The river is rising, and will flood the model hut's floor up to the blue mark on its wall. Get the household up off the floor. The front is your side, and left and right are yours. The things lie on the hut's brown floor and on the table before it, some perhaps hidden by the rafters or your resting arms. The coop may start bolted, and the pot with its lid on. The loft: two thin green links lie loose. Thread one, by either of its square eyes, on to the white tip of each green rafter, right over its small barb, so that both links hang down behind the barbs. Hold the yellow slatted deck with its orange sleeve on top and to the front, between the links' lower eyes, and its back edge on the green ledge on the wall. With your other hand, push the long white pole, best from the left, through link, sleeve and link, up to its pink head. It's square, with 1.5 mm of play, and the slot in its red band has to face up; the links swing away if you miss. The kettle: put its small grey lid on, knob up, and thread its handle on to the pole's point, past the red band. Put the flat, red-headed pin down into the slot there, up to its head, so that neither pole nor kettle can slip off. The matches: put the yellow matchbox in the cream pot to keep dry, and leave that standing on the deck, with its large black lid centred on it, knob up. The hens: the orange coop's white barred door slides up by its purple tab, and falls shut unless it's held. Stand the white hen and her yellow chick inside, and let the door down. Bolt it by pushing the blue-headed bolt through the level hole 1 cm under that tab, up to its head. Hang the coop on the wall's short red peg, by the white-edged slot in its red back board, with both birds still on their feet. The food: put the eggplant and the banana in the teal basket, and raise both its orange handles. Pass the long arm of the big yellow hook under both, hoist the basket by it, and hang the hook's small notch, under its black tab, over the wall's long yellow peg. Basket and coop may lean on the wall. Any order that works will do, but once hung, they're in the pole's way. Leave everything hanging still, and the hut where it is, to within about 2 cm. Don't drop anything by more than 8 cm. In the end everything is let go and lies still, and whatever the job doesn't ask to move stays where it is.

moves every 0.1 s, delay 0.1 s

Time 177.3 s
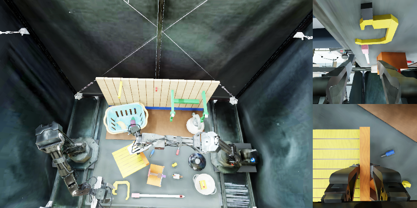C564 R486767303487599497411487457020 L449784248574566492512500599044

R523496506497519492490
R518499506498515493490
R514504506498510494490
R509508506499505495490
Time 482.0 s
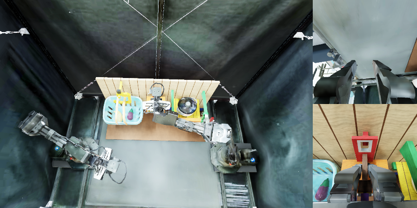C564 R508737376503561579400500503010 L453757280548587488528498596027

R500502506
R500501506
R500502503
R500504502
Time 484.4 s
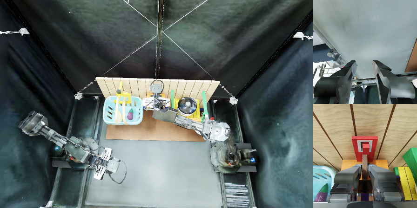C564 R508738381503561580400499504010 L453757280548587488528498596027

R502507501
R502505500
R501503500
R501503500
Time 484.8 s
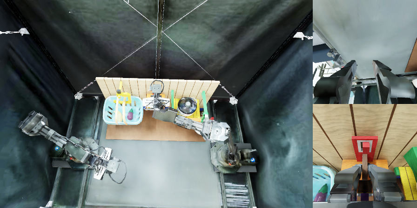C564 R508739381502561579400499504010 L453757280548587488528498596027

R502503500
R502503500
R502503500
R501503500
R501502499
R501502499
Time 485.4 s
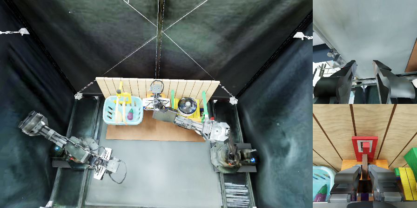C564 R508739382503560580400500504010 L453757280548587488528498596027

R501502500
R501502500
hold
R501501500499500500521
R501501500499500500521
R500500500500500500515
R499497501
R499497500
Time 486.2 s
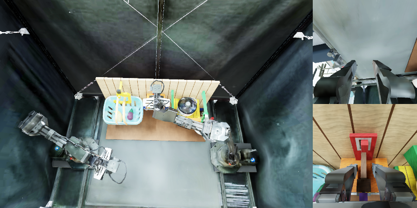C564 R508740381503562579400500504029 L453757280548587488528498596027

R499497500
R499497500
R499494496
R499490491
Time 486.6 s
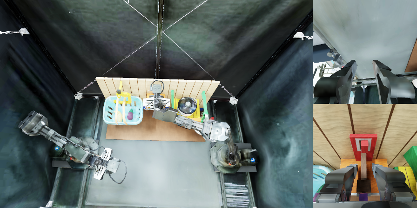C564 R508740382503561579400500504029 L453757280548587488528498596027

R499485488
R497484488
R496481486
R497479486
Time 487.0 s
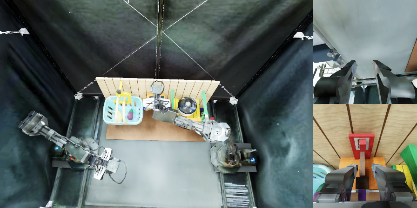C564 R509739380505561579400501505029 L453757280548587488528498596027

R497478484
R498480487
R498479486
R498479486
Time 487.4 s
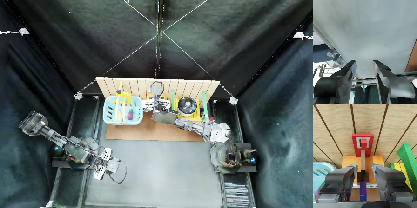C564 R509735376505561579400501505029 L453757280548587488528498596027

R498478485
R498479487
R498484490
R499488494
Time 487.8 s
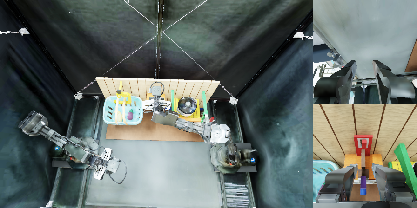C564 R508731373505561579400501505029 L453757280548587488528498596027

R499490496
R499490496
R499490496
R499493496
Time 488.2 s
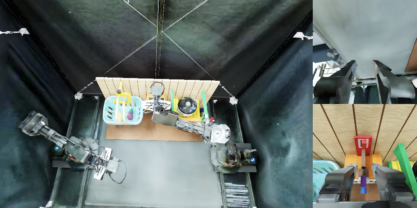C564 R508730373504561579400501505029 L453757280548587488528498596027

R499496498
R500498499
hold
R500498495499498500500
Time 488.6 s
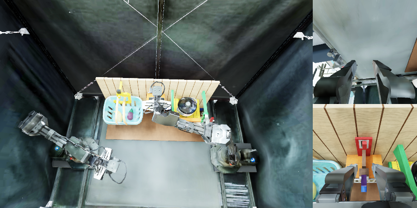C564 R508729372503561579400500504029 L453757280548587488528498596027

R499496481498494499500
R500494459495487497500
R504496437492480495500
R510497420490475494500
